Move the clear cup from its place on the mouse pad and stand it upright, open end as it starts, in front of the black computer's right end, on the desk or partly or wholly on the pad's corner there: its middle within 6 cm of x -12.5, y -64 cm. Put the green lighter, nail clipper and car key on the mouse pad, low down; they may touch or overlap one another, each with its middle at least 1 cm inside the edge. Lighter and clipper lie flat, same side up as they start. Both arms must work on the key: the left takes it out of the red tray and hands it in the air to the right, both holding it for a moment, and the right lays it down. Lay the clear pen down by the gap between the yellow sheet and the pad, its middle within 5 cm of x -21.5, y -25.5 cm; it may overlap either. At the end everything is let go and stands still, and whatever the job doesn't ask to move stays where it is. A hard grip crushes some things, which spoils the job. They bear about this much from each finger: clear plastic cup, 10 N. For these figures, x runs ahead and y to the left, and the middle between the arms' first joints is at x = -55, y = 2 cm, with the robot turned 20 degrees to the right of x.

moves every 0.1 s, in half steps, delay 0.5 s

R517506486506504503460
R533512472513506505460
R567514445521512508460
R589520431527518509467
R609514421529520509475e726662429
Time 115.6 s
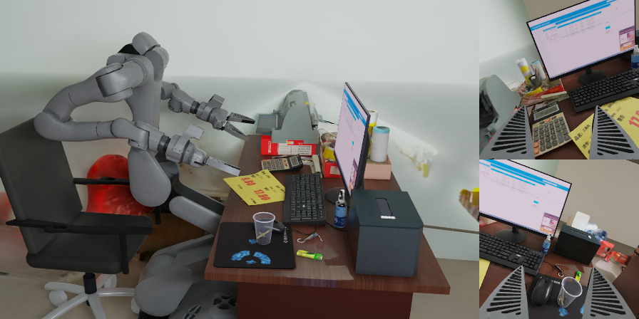C520 R499649628593534489500470405119e343618669 L512653759593537491479531407119e378589825

R614512418529518511494e742622411
R617512420523514512500
R614510418517514512500
R610518418514514517500e740486526
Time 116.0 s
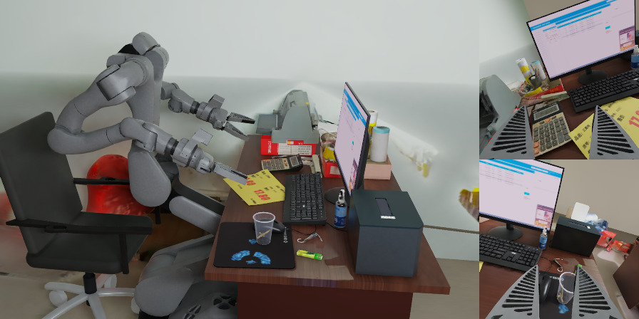C520 R506654621590542488496480402058e356632667 L512653759593537491479531407119e378589825

R623532425516512522500e745464513
R627564429517514532500e739446500
R624582435516514537500e720430492
R591586463513512533500e657436500
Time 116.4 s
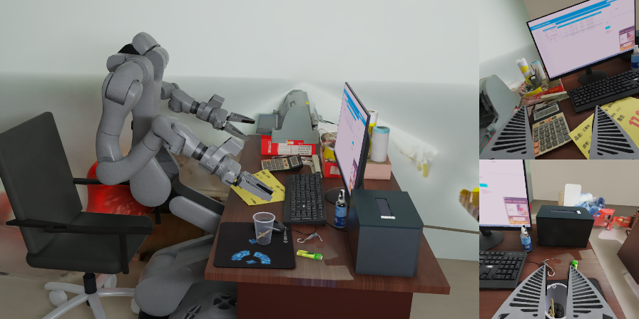C520 R527661601583553484484496401040e402654655 L512653759593537491479531407119e378589825

R550576493510510523500
R516556498506508516500
R504540498503506512500
R500518496501504506500e518484518
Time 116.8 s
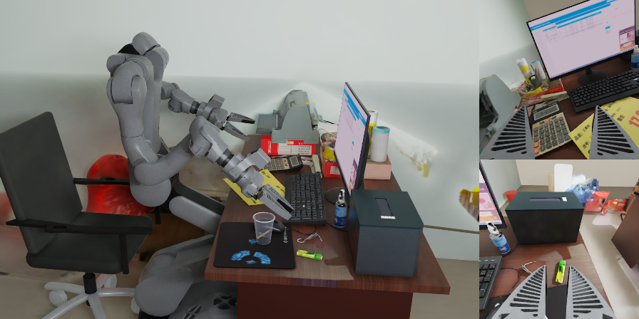C520 R543674587569569481475499403040e432650656 L512653759593537491479531407119e378589825

R500504496e512488519
R505498506
hold
hold
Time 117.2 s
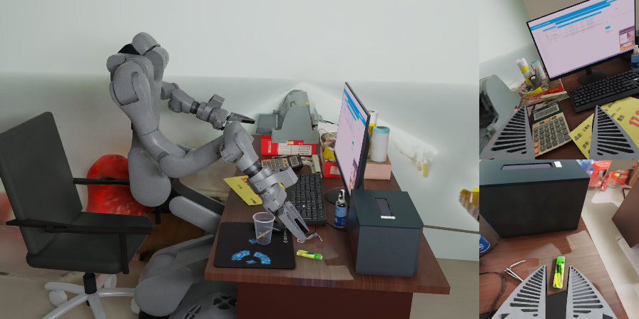C520 R549686587559579482470500404040e449642657 L512653759593537491479531407119e378589825

hold
hold
hold
hold
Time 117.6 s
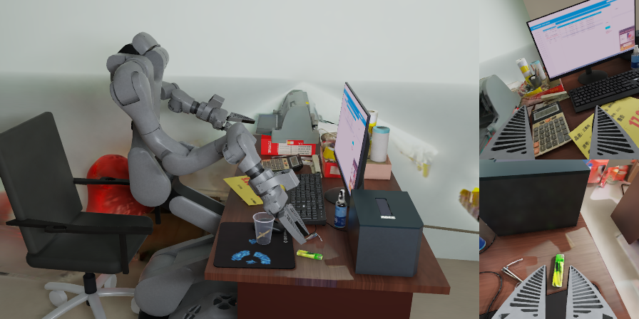C520 R549687586558579481469500405040e450641659 L512653759593537491479531407119e378589825

R508520495
R515540492
R520546498
R522544500
R518532502
R515522505
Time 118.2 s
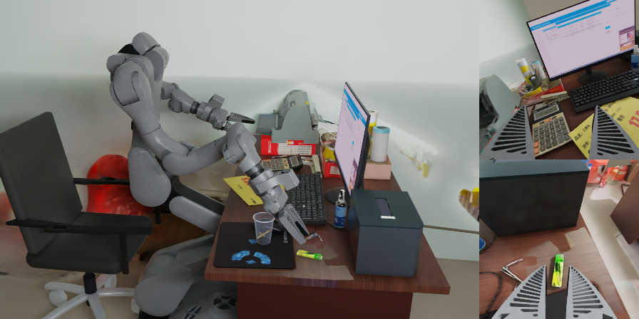C520 R549688585558579480469499405040e451640659 L512653759593537491479531407119e378589825

R510512503
R508508503
R506504503
R504502504
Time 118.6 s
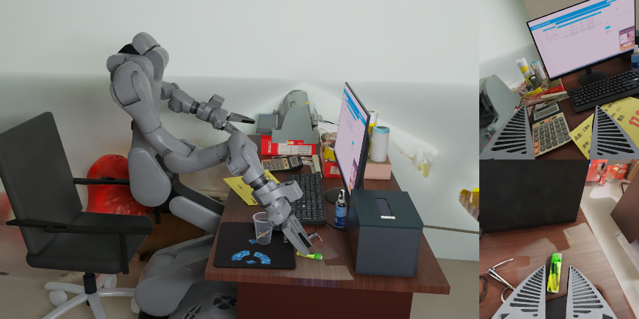C520 R552696584558579481469499405040e452639661 L512653759593537491479531407119e378589825

hold
hold
hold
hold
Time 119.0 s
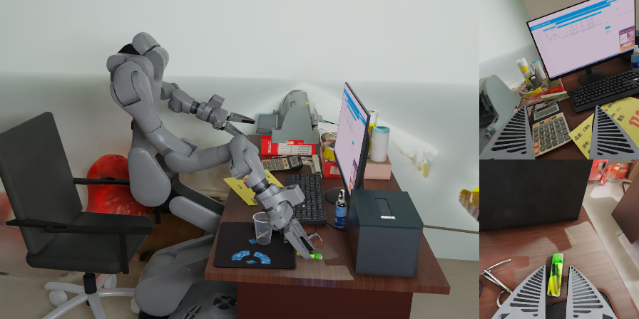C520 R554699584558579481469499405040e453638661 L512653759593537491479531407119e378589825

hold
hold
R500500500500498500470 L532500503499498506460
R500500500500498500470 L563498504495496511460
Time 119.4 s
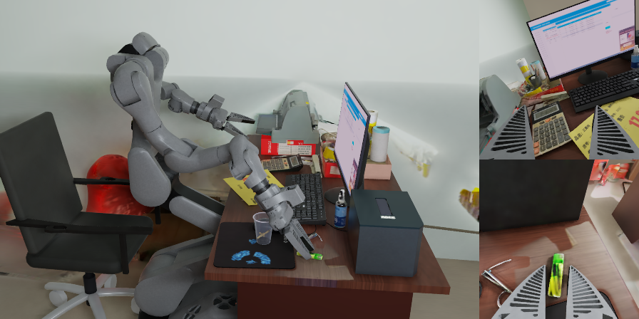C520 R554699584558579481469500405040e453638662 L512653759593537491479531407119e378589825

R500500500500500500485 L611482505495494513473
R500500500500500500491 L642478508494492517500
R498500500500500500491 L670466511494492517500e716586508
R498500500500500500491 L690456513494492519500e746526511
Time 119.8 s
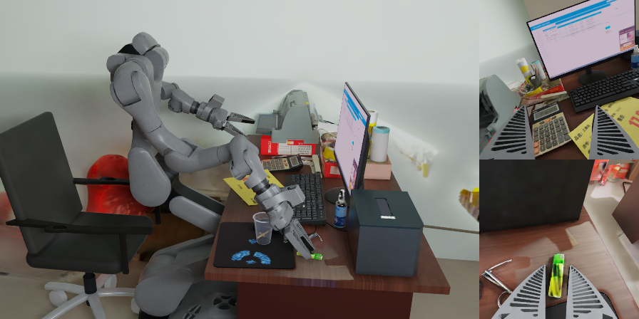C520 R554699584558579481469500405025e453638661 L513654759591540491479529407099e382593825

R500472500 L703450518492490521500e756458508
R500446500500498498490 L714442527492488523500e749408499
R474430483496488480490 L721442538492484523500e735400480
R444430467493478467490 L728444547492482525500e723416455
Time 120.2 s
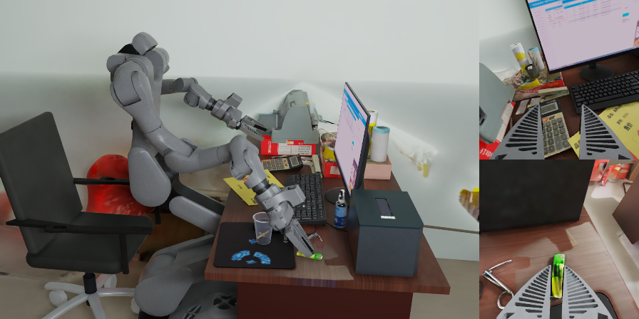C520 R554699584558579481469500405020e453638661 L531657760585552493480520404072e401606826

R393466455490468463490e351580457 L700494546492480523500e683452445
R369492457488460463490e330572445 L671540537492482523500e649480439
R343508480487458493490e337554414 L643566518494488519500e626498433
R341512516488456523490 L609558501497494510500
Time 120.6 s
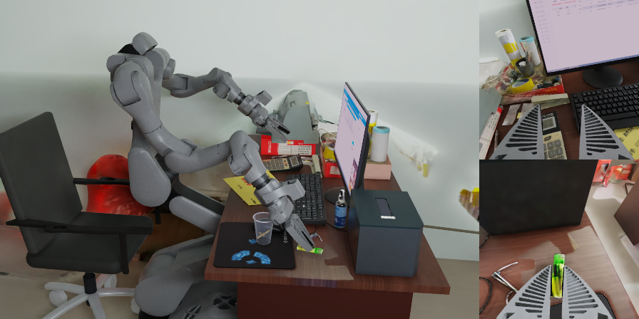C520 R554690585564575485474502403020e447642658 L557659757576564491480511403072e436606825

R373516533492460539490 L567548489501500508500
R391530531491464547490e373458314 L549538489503500508500
R433552513491478535490e422462381 L529512491
R469566489492492519490 L511498493
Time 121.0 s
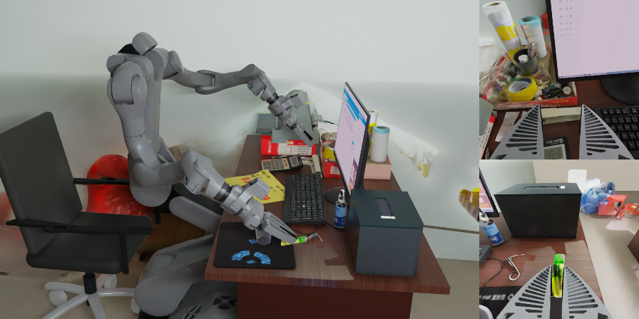C520 R532685579581559500499501400020e423652646 L585670764565576496488505401072e461602817

R492556497499498506490
R498536502
R498524504e478490484
R499518506e473486475
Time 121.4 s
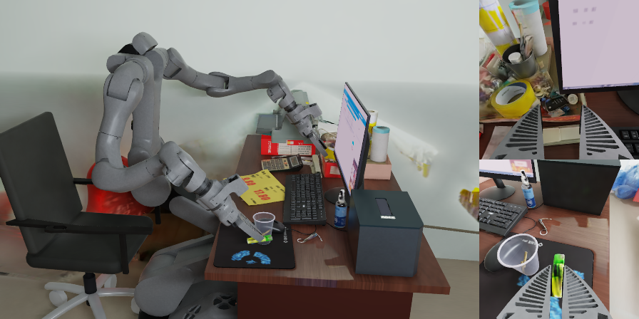C520 R514688586564575515522501402020e401652624 L594678763561579498489506401072e472602809

R492514497
R494508501 Le500490504
R496504502 Le500490504
R498504502 L504494502
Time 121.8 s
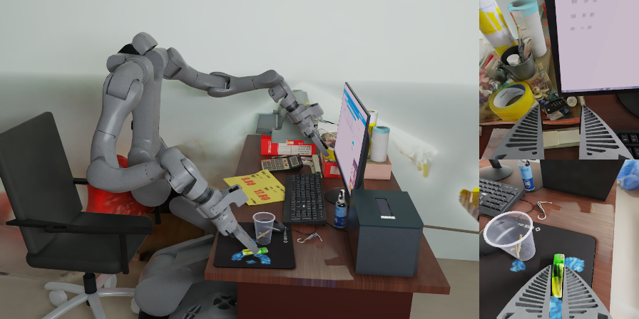C520 R512696586561578516524501403020e397650620 L595678763561579497489506401072e474602808

R498504502
R498504502
R498504502
hold
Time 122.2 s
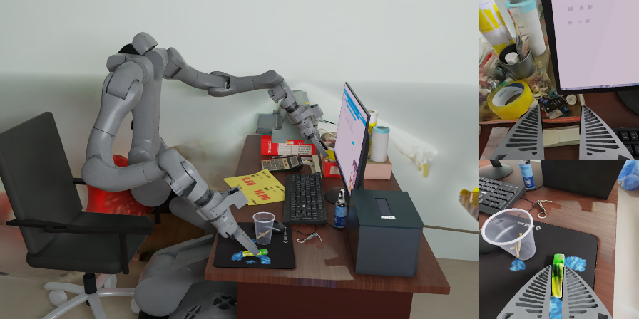C520 R511698585560579515524500403020e395648617 L595679763561579498488506401072e474601808

hold
hold
hold
R500500500500500500540 L517518506503496508500
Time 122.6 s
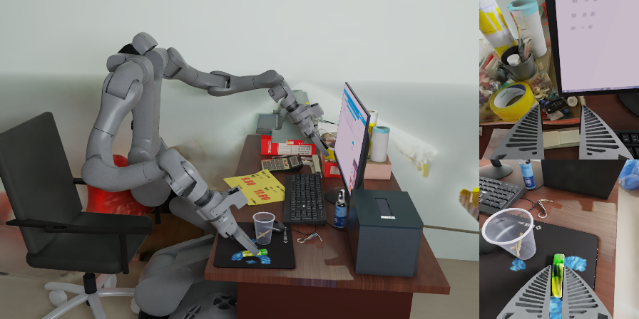C520 R511698585560579515524500403020e395648617 L595678763561579497489506401072e474601808

R500500500500500500540 L536536514508492515500
R492476499500500500540 L543546512508492517500
R484450500500500500525e476476462 L545546504505492514500
R458434520504496481516e418484506 L532540499503496508500
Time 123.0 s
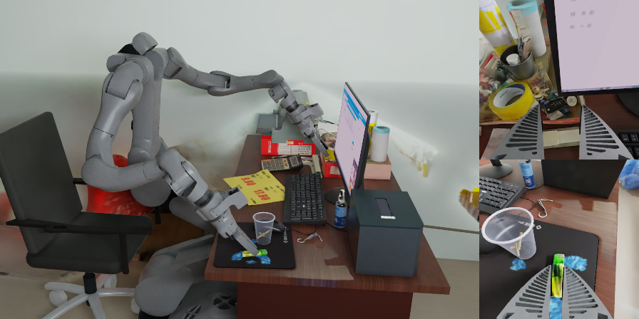C520 R511698586560579515524500403020e395648617 L595678763561579497488506401072e475601807

R429438535507492465506 L521532494
R454462565512490459500 L512526499500502500500
R496476577514490458500 L504522502502504500500
R520480556511494469500e467502556 L502516502
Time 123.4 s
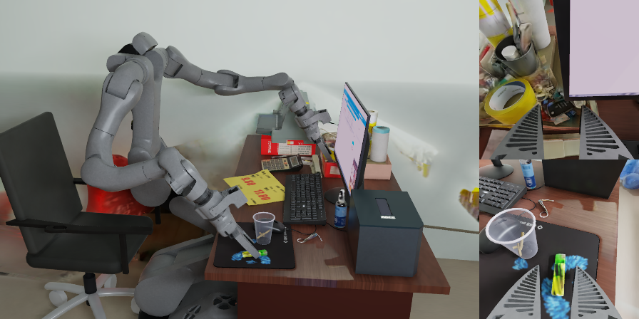C520 R510694587560578517525502403072e390648619 L602689766552585505493510401072e484598797

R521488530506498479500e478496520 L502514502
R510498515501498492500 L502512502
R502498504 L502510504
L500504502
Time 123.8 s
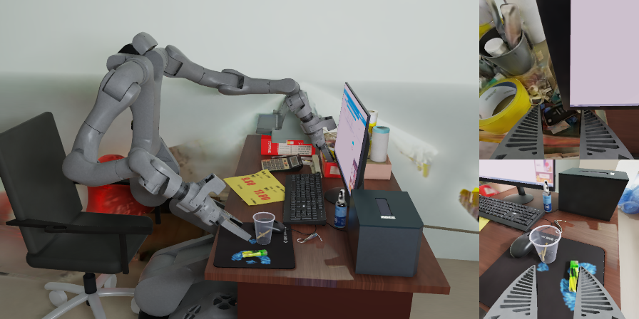C520 R504683598577558526532501405077e377647628 L604694765551586505492510401072e488596791

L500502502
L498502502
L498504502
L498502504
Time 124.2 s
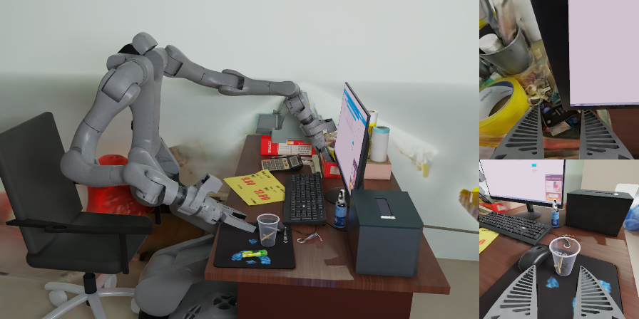C520 R506682602581551528533500405077e374648633 L605696765551586505491511401072e489596790

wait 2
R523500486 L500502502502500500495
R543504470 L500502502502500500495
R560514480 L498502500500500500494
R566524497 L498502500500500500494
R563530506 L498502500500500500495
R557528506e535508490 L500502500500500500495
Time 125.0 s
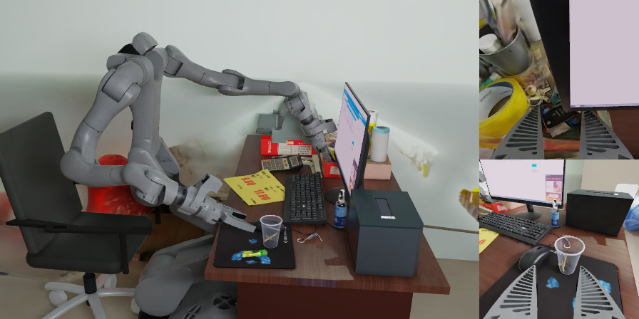C520 R507682601581551528532500405077e376648632 L605696766552586505491511401069e489596790

R541520506e523504492 L500502500500500500507
R528512503
R519508504
R514506501
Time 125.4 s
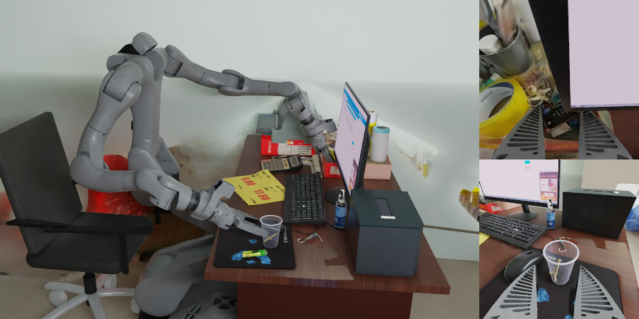C520 R519687600581550529533501406077e384650629 L605696766552585505491511401067e489596790

R508504497
R504502496
hold
hold
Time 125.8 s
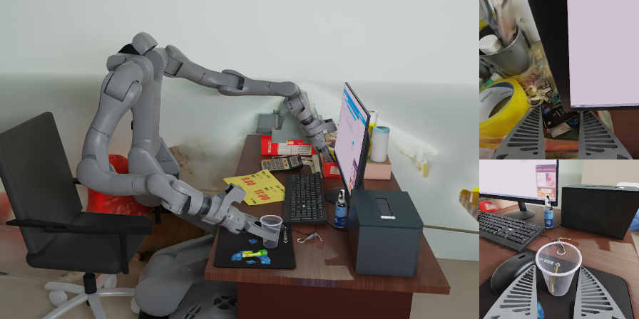C520 R525690602581550529533501405077e388651628 L605696766552585505491511401067e489597790

hold
hold
hold
R500500500500500500495
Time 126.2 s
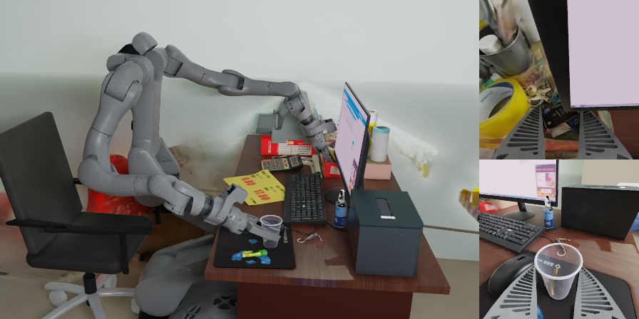C520 R526690602582550529533501405077e389651628 L605696766552585505491511401067e489597790

R500500500500500500495
hold
hold
hold
hold
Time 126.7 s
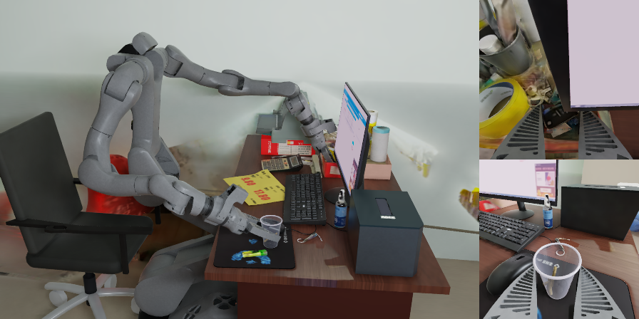C520 R526690602581551528533500405076e389651628 L605696766552585505491511401067e489597790

hold
hold
hold
hold
R500500500500500500495
R500500500500500500495
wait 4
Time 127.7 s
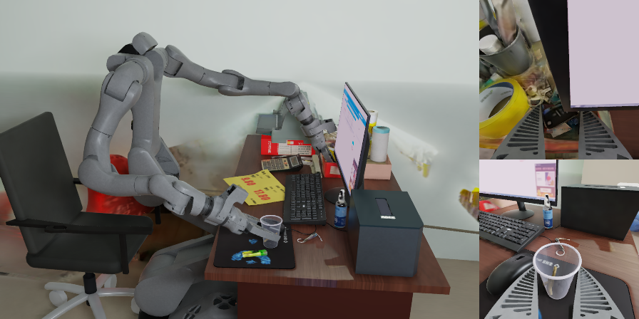C520 R526690602581551528533500405070e389651628 L605696766552585505491511401067e488597790

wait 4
R504478496 L496490502500506498500
R509458491 L494478505500510496500
R540460454 L495472507500512496500
R568474421 L494470505498514496500
R586484397 L495470507498514496500
R594486396 L493474509499514494500
R589488407 L489476509499514494500
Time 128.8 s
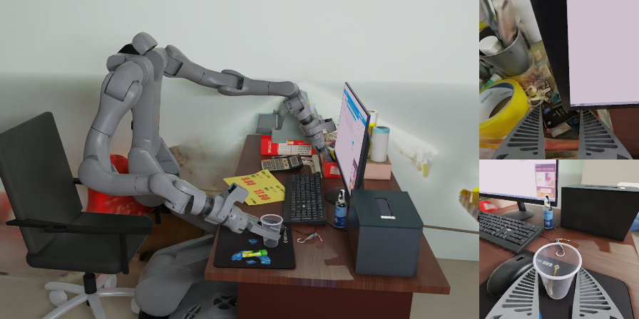C520 R527688601581551528533500405069e392651625 L604695766553585503488511401067e487596793

R580488414 L487476507499516494500
R556502436 L483470508500514496500
R538512456 L479466508500514496500
R518518482e520484484 L468456499499508492500
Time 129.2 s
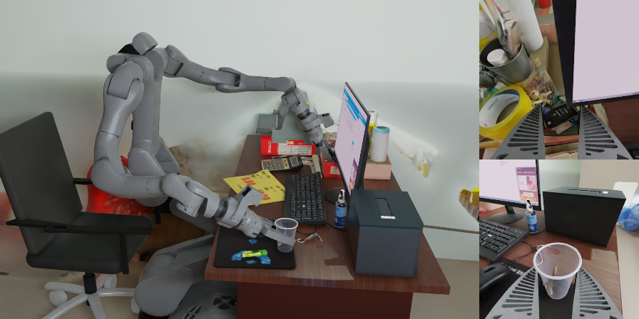C520 R541687583581552528532501405069e407648615 L603689766556583497479510403067e483594800

R507516493e505492489 L459448494497502486500
R501510494 L431458469491494471500
R500508500 L405472451483488455500
L392502445484488459500
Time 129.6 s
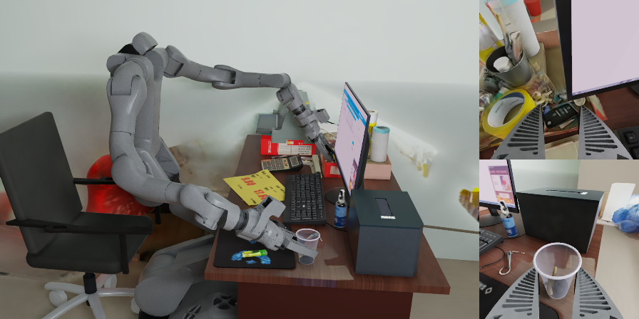C520 R553688570581551528532500405069e423643608 L600684767557581490469510405067e476593808

L398512450484488463500
L428506461487492473500
L451506471490496483500e460538504
L478502486497498492500e476530500
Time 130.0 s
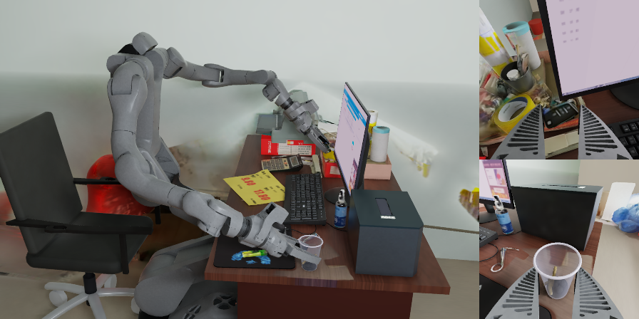C520 R553691569581551528533500406069e425641607 L590671761574566488475510404067e463594818

L485514491
L498502496
L502496498
L502496498
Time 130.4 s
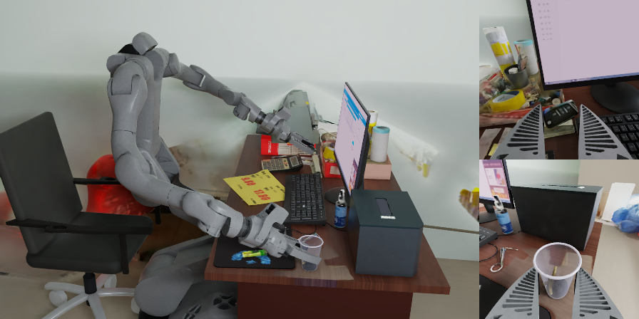C520 R553691569581551528533500405069e425641607 L577671754587549488483506402067e450598824

L502496498
L502496500
hold
hold
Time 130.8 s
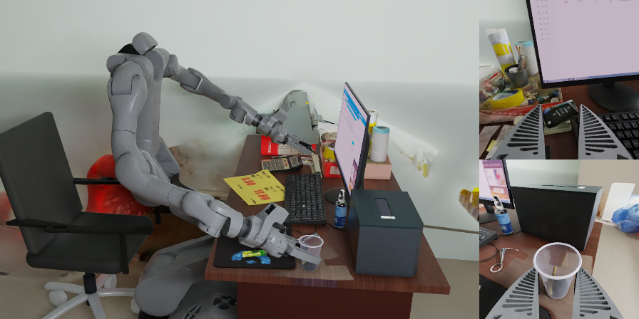C520 R553691570581551528533500405069e425641607 L575672753587547488483506402067e447600824

hold
R500500500500500500521 L488492483499510494500
R500500500500500500521 L477486468499518490500
R481488492500500500513 L457482448498528484500
R460474486 L445476433500538478500e465484514
R433460477 L434478424500542476500e465492512
R417456476502500502500 L424496423498542478500
R405458514521498506500e417492476 L428490425500544478500
R398458548535498509500e412490481 L434480426500544476500
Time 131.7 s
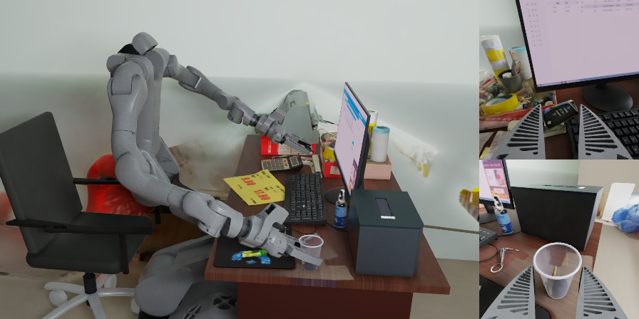C520 R553691570581550529533500406088e423641606 L571668747589540478473507404067e444598825

R392464569543498512500 L436476426500544476500e476536498
R394466583550496513500 L436474424498542476500e473552495
R401466594554496513500 L432484426498542478500
R405462596553496511500e422490504 L436476422498544476500
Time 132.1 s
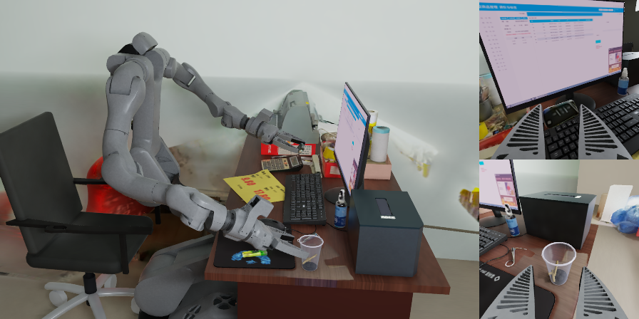C520 R541682568582549530533504406088e414641604 L561662732585525454449514415067e440597827

R418460605555492510500e428486501 L442464423497544472500
R424468602554490513500 L444458423495542472500e515560472
R443460608555486508500 L444458421495542472500e525560465
R455454615557484506500 L442460419497544472500
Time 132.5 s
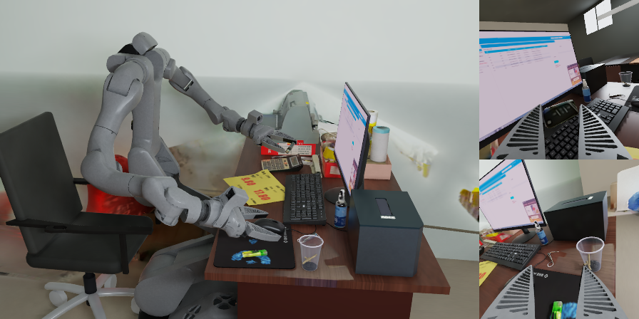C520 R519671585578540549533541415088e397640603 L545657714566511426426526438066e437604826

R472454621557482504500e485504512 L444458419497544470500
R482454622555480503500e491504511 L446454423497544470500
R490464616551480503500 L444456421497544470500
R498456617552480501500 L446456423497542470500
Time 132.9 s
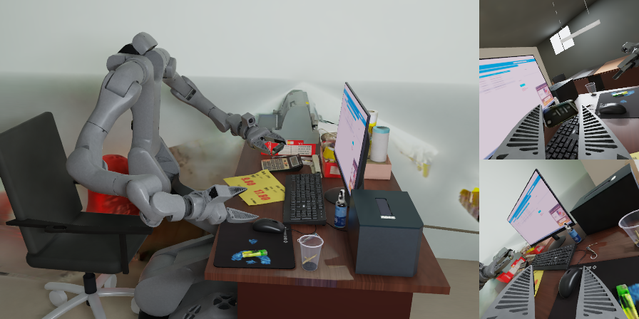C520 R505662607572520567535572440088e388640606 L532651698541500409417540462066e440614821

R502456602548482499500 L453462432497536474500
R505460586540484498500e516514516 L460466442498532478500
R504470560528490497500e506502501 L467476455498524484500
R505486534514494499500 L478478466497518488500
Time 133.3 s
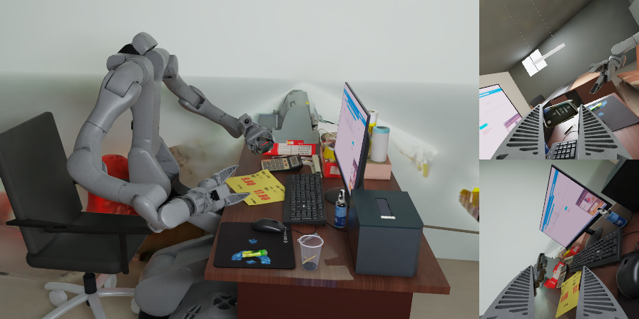C520 R500654633561492579539590479088e387643610 L519645682510494401418556489066e451622812

R503492514506498499500 L488490483497510494500
R502494504 L495494494
L496500500
L496502500
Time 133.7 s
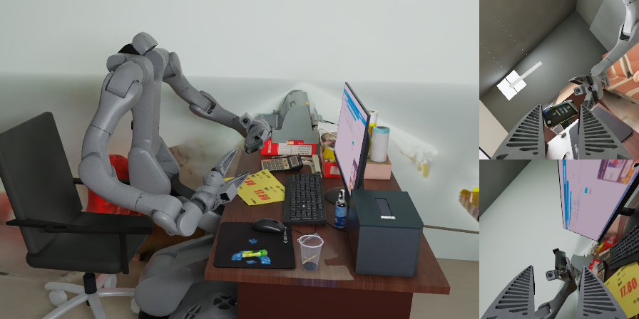C520 R500647650552470580540591509088e390647615 L511640672488494401426567505066e461625803

L496502500
L496502500
hold
hold
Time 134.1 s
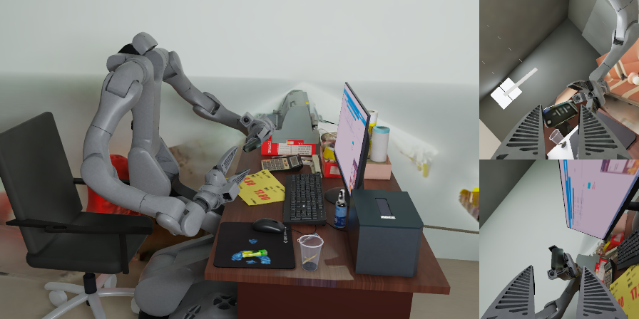C520 R501645654551466579540591514088e391647616 L509638668483493402428569508066e465625798

hold
R512492515500500500462
R523486532500500500462
R531476547500498500479
R536472557e513508513
R531474551e511506509
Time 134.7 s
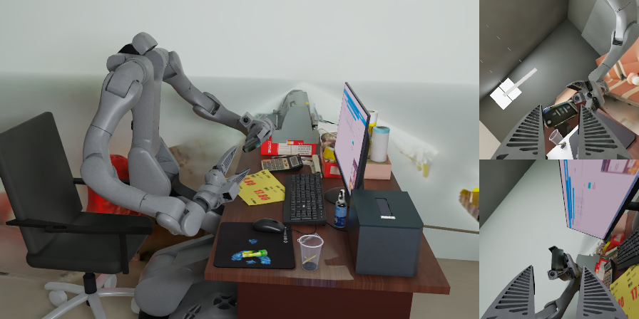C520 R501645653551466579540591513088e391647616 L509638668482493402428569508066e465625798

R524484540
R517488526
R512490521
R507492513
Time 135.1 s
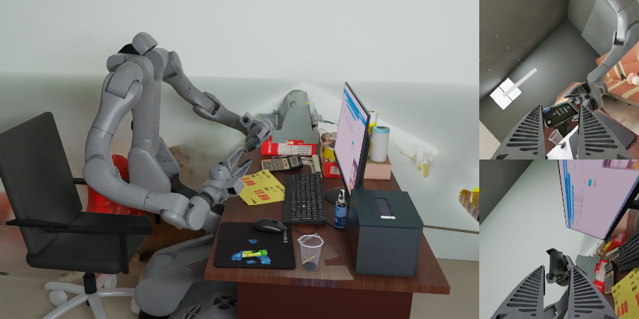C520 R505643660551467579539591513047e393649619 L509638668482493402428569508066e465625798

R505494512
R503498510
R501498506e497496492
R498498504e495496490
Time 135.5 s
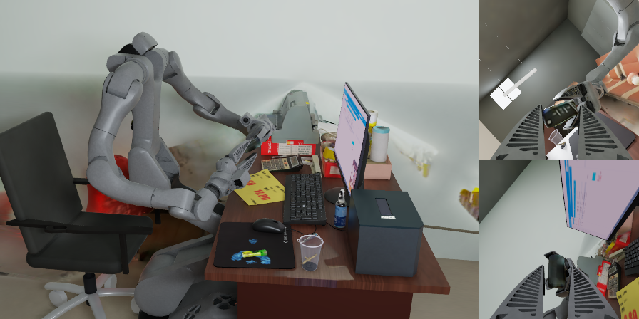C520 R510640667551467579539591513048e394650620 L509638668482493402428569508066e465625798

hold
R500504504
R500504504
hold
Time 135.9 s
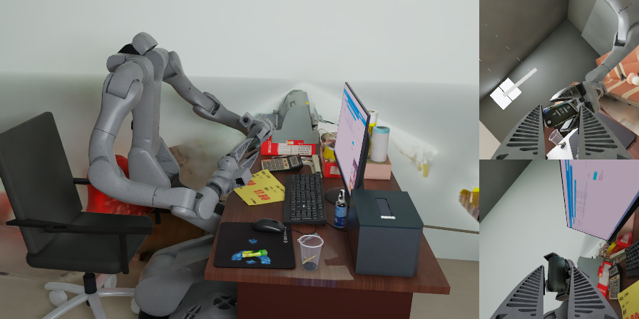C520 R511638668550466579539591514048e395650621 L509638668482493402428569508066e465625798

hold
hold
R500500500500500500495
R500500500500500500495
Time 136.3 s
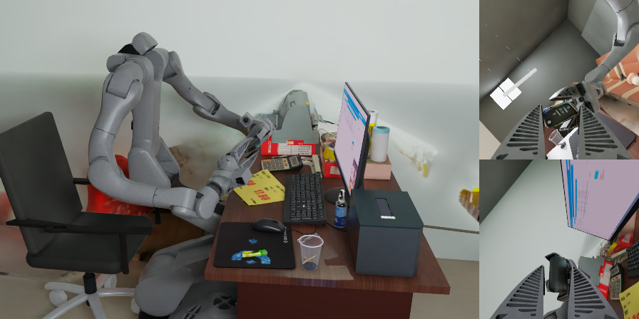C520 R511638668550466579539591514048e395650620 L509638668482493402428569508066e465625798

R500500500500500500492
R500500500500500500492
R500500500500500500492
R500500500500500500492
